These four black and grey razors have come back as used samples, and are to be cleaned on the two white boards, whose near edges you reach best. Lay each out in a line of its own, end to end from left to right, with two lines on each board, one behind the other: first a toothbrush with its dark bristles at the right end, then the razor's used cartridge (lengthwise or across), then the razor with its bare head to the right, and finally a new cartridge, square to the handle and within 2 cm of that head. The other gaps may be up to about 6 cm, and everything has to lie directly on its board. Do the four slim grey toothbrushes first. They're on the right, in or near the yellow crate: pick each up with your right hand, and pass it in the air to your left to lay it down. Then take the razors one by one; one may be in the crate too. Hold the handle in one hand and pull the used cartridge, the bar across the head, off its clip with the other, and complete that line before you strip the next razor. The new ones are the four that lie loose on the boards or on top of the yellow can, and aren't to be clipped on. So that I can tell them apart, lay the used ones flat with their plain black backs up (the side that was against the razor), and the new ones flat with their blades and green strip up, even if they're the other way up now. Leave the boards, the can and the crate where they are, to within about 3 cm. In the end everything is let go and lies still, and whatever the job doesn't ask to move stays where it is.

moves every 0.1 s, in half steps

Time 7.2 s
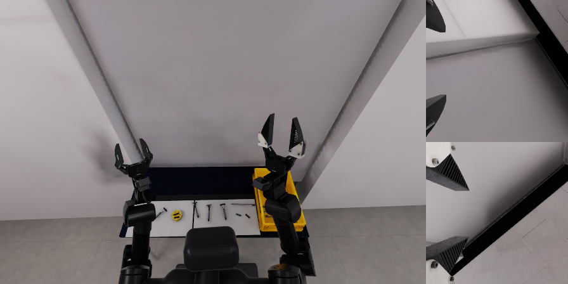C547 R561599383499409541567469432082e583736299 L410637396482423562583523551083e414748296

L504500500e498500500
L514502503500506498500e496498500
L530502508500514496500e490496501
L544504509500518494500e484494503
L555510514499522492500e480492503
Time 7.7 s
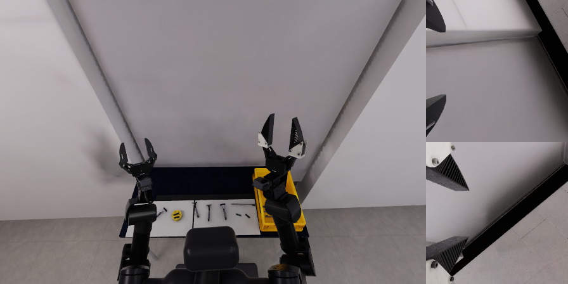C547 R561599383499409541567469432082e583736299 L417639398486424564589519543083e412747296

L569518518495528492500e478490503
L579524519491530489500e474488502
L585536521489532487500e470484502
L593550524483534487500e468484502
L594568528477534487500e466482502
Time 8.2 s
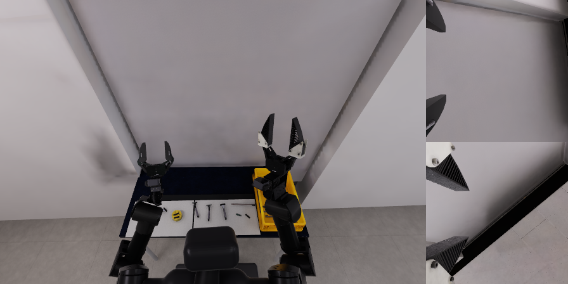C547 R561599383499409541567469432082e583736299 L437649405496434575599510513083e404743297

L599584526473534488500e464480500
L597604524467532488500e464478498
L593622520461530489500e464478498
L589638514456526491500e464476498
L578654505450522493500e464474496
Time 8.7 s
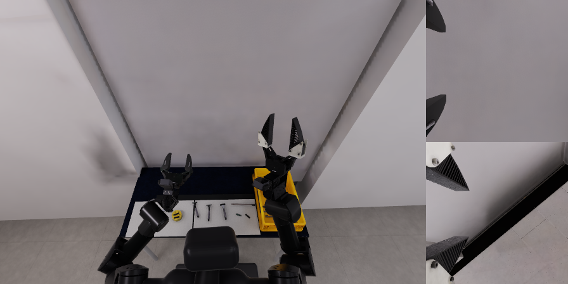C547 R561599383499409541567469432082e583736299 L460680410512464593599497486082e395737296

L571668492448518497500e464474494
L555674479448514499500e464474494
L544680469446512501500e466474492
L527676456446508505500e469476490
L514668445447504507500e473476490
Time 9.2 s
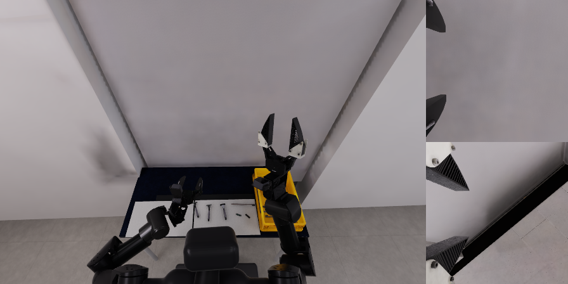C547 R561599383499409541567469432082e583736299 L470722405521508597597487480082e387731294

L504658438451502507500e474476492
L496644436455502507500e476478492
L488624435459500509500e481480491
L484602439465498508500e484484493
L485580447472498506500e486486493
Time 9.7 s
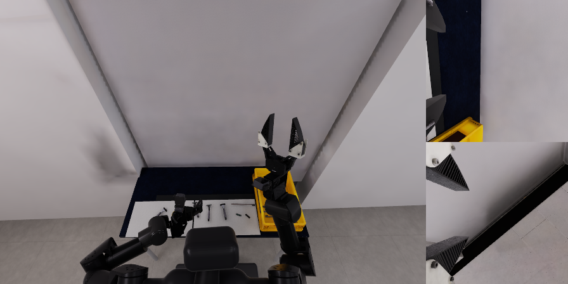C547 R561599383499409541567469432082e583736299 L468760387519549585598486486082e381726292

L487558459480498505500e490490495
L493530478490500503500e494494498
L497510490e498498498
hold
hold
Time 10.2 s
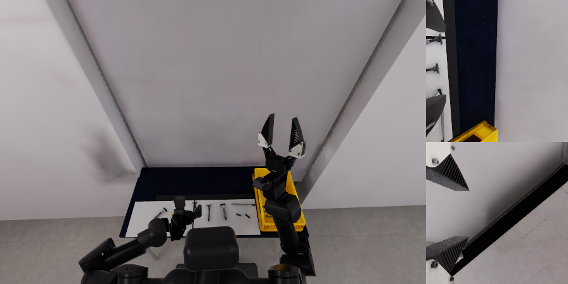C547 R561599383499409541567469432082e583736299 L467766383518555582598487487082e380724291

hold
hold
L495524492492500503500e500498502
L478580471473498508500e498494504
L451638445455494513500e494488506
L427666419443490518500e492484507
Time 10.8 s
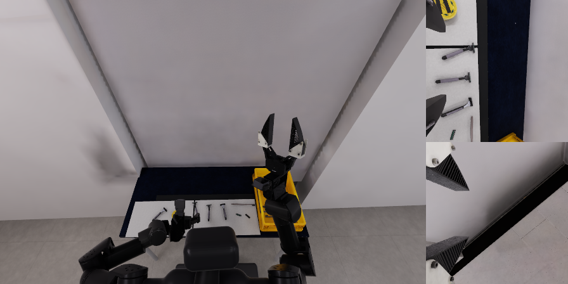C547 R561599383499409541567469432082e583736299 L461786374512575566599491493082e379723292

L416658404443488520500e492484507
L421624413453488517500e492486505
L444576440469492512500e494490504
L473530478488496505500e498496502
L494506500
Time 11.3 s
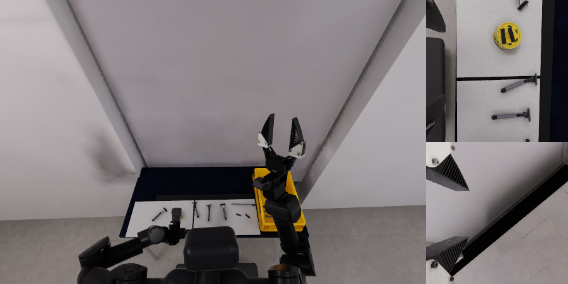C547 R561599383499409541567469432082e583736299 L447808358500591541600500501082e378721293

hold
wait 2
R506504506498498502500e500500500
R523516521495494510500e502502496
R547534545489488521500e504502492
R568556568482484531500e505504488
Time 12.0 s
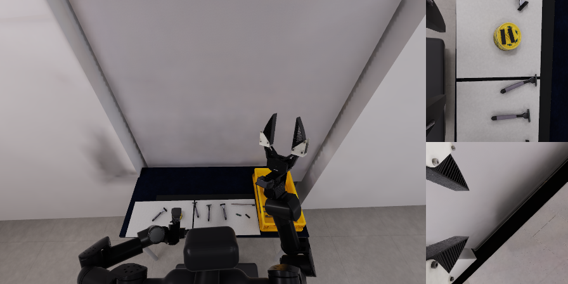C547 R565602387504410544573472437082e583736298 L447808358499591541600500502082e378721293

R585578584480484537500e507504486
R594600596475484543500e507504484
R598620602471484544500e509504483
R594632598469486546500e509504483
R588640592469490544500e509502485
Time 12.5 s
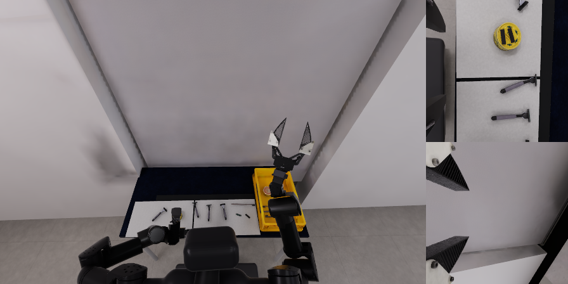C547 R589628411528429565589493455082e585737295 L447808358499591541600500502082e378721293

R573638579471492540500e507502486
R562626562476496535500e507502488
R543600543480498525500e505502490
R524562526487498515500e504500492
R511524509496500506500e502500496
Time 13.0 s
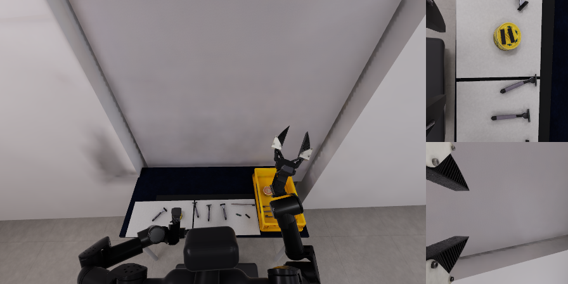C547 R602656426541453578591511459082e586737292 L447808358499591541600500502082e378721293

R506504500
hold
hold
hold
R504510504498500502500e502500500
R513532517494498508500e500500502
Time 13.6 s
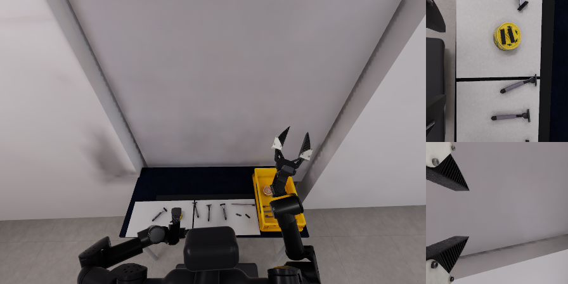C547 R603657426541454579591512459082e586737292 L447808358499591541600500502082e378721293

R524566536489498515500e498500504
R535604550482500525500e498498506
R538636559478498533500e495498510
R542662561474498538500e493498510
R547694555469502544500e493498512
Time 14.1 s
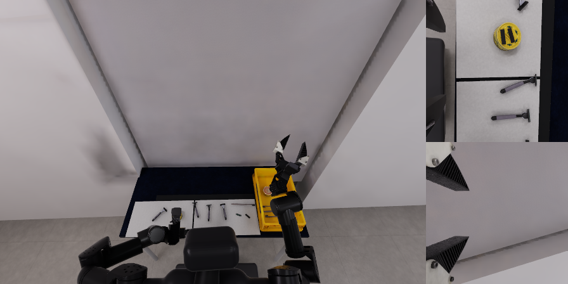C547 R613691439549483585585528456082e586737294 L447808358499591541600500502082e378721293

R543718547467506550500e491498513
R538738532463508552500e491498515
R529752514461510554500e491498515
R519758489458514557500e491496515
R504760466456516557500e491496515
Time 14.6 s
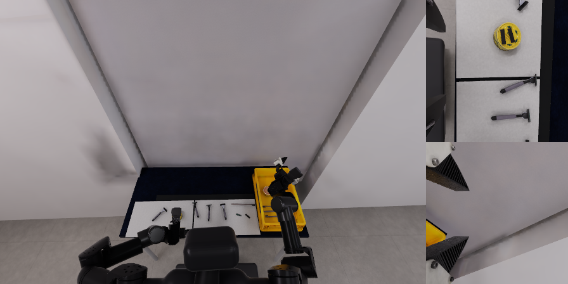C547 R621756442551539576560547435082e584736297 L447808358499591541600500502082e378721293

R491748445456518555500e491496515
R479734427457520553500e491496515
R466712412459520551500e491496513
R456686403461522550500e491498511
R452660401463522544500e491496513
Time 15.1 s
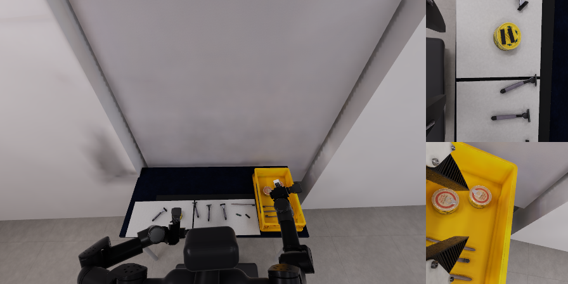C547 R614812420532584544524538410082e582735300 L447808358499591541600500502082e378721293

R448632407468518538500e493496512
R449604417472516532500e493498510
R456576429478514527500e493498510
R463550452485510519500e496498508
R478530473491506511500e498498506
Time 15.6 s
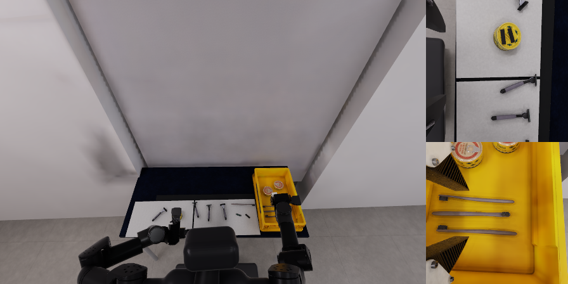C547 R603834401514596522504522402082e581735302 L447808358499591541600500502082e378721293

R491510489496502504500e498498506
R496500502
R496498506
R496498504
R496498504
R496498504
R496500504
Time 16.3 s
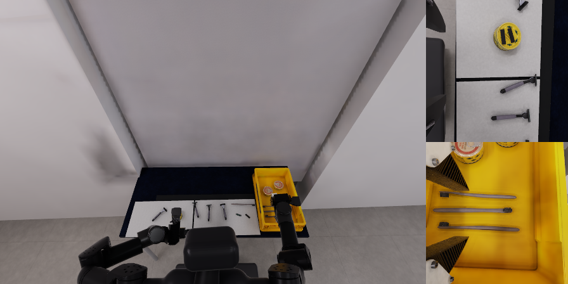C547 R603835400514597521504520402082e581735302 L447808358499591541600500502082e378721293

R496500502
hold
hold
hold
hold
R502520506500500500460
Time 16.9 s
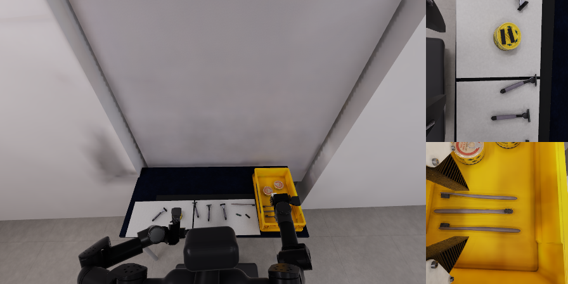C547 R603835401514597521504521402080e580734303 L447808358499591541600500502082e378721293

R503540516500500500460
R499544516498500502460
R497534520500500502465
R499520520502500500478
R499514514500500500487
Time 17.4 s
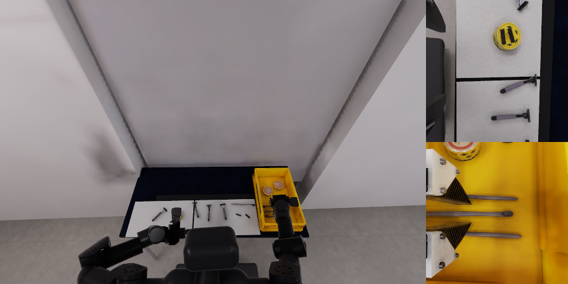C547 R604844405514597522504522402031e577729313 L447808358499591541600500502082e378721293

R496512504498498502468
R494510494498500502471
R500500500500500500479
R500500500500500500492
R500504498500500500492
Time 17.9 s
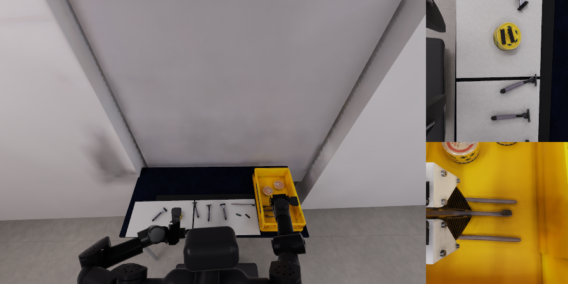C547 R604844406514597522503522402009e576727315 L447808358499591541600500502082e378721293

R502502498500500500492
hold
R504476492498500502492
R509450487496498502492
R514436493
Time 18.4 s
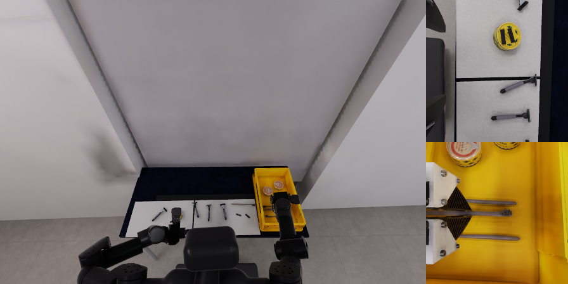C547 R604837405513597520504520402009e579730311 L447808358499591541600500502082e378721293

R512438493
R508436497
R508436499
R508434501
R508434501
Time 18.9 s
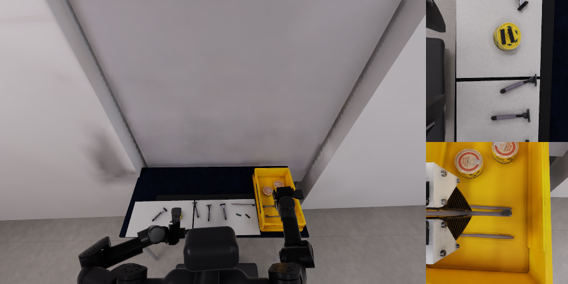C547 R604821404513597520504520402009e584732304 L447808358499591541600500502082e378721293

R508432501
R508432501
R506458502
R506484502
R504498498
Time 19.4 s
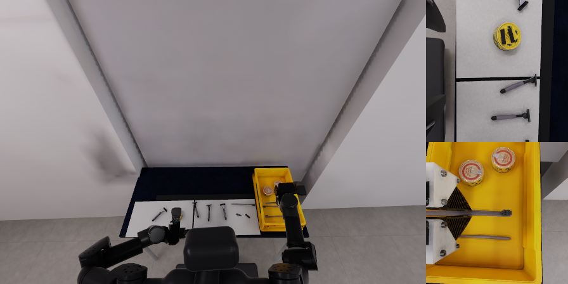C547 R605811405513597521504520402009e586732303 L447808358499591541600500502082e378721293

R504498500
R504498500
R504498498
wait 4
R497496512504496498492e502498500
R487480541513480489492e508498497
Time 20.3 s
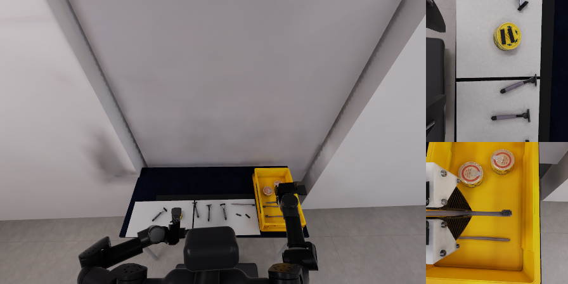C547 R605810407514596524507523403009e587732302 L447808358499591541600500502082e378721293

R463460574523460479492e516494493
R424446593532440474492e523492487
R374446588536424472492e531490482
R318462555534410476492e536490476
R270488499527402484492e538488474
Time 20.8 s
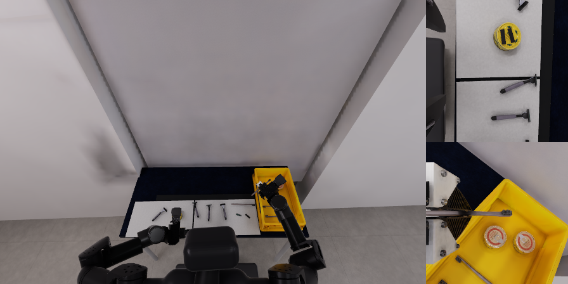C547 R571798426503581558567542438009e592730299 L447808358499591541600500502082e378721293

R246518432519400491492e540486472
R246544368508402499492e538484472
R277556320498410504492e534484474
R324552306492426507492e529486478
R379542330490446507492e523488481
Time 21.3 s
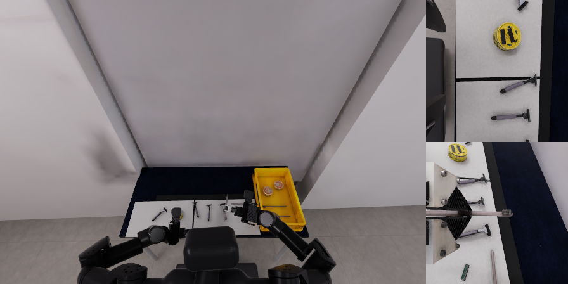C547 R513807390456577546588547504009e600727293 L447808358499591541600500502082e378721293

R435526388494466504492e515492489
R479510455498486500492e506496494
R499502492
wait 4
L502502502e500500500
L512506507500502496500e504502502
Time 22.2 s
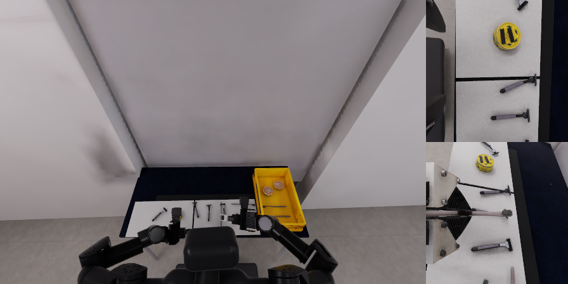C547 R508809380451578540587548512009e602726292 L448808359500591541600499501082e378721293

L525512512501506490500e506506504
L535518518499508484500e510508507
L545524523499510482500e513512511
L550524527499510478500e517514515
L561526524498512474500e519516515
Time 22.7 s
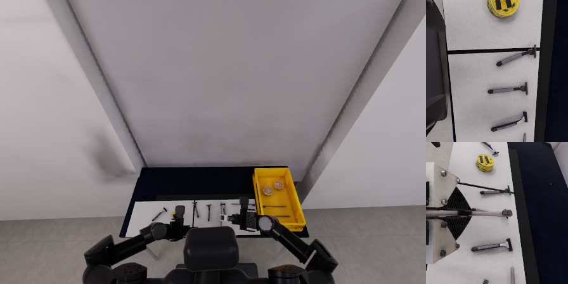C547 R508809380451578540587548512009e602726292 L459812363518590540598483494082e381723295

L563526524498514474500e523518515
L567522522498516472500e525518518
L567516520498514470500e527518520
L565514518496514468500e527516520
L565510510494516468500e531518520
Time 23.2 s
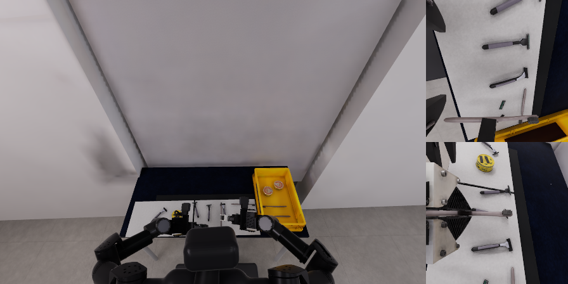C547 R508809380451578540587548512009e602726292 L481817368552579532585452479082e388728301

L562506508494514470500e531516520
L558498506494512470500e531514518
L552494501494512470500e529514518
L546492497494512472500e527512516
L540488499494510474500e527510516
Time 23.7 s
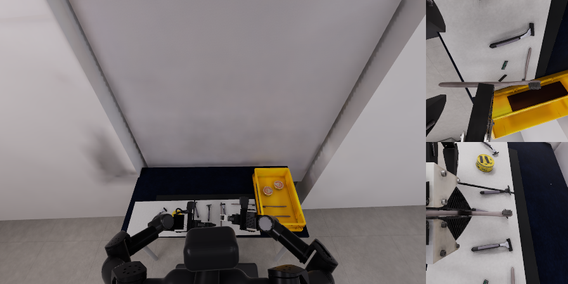C547 R508809380451578540587548512009e602726292 L496814368576561520565428473082e396732305

L532488496494508476500e525508514
L524488498495508480500e521508511
L518492495495506484500e517506509
L514492499495504488500e514504507
L506496498498502494500e508502504
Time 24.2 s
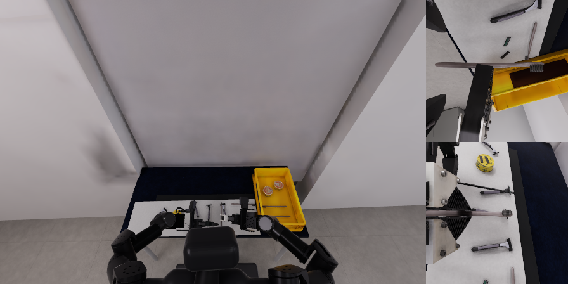C547 R508809380451578540587548512009e602726292 L502811367586549513550418473082e401734308

Le502500500
hold
hold
hold
hold
L510508499498502500460
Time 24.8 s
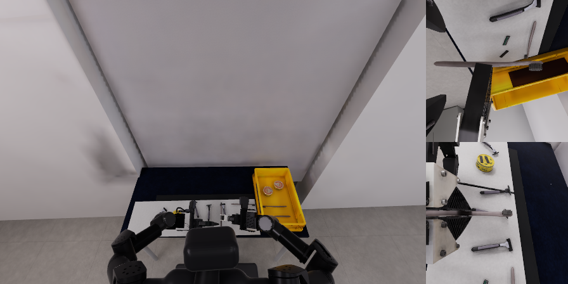C547 R508809380451578540587548512009e602726292 L503811367587548513550418473082e401734308

L518512497498502500460
L520514497500500502460
L514512499500500502469
L512510499500500500485
L510510499500500500493
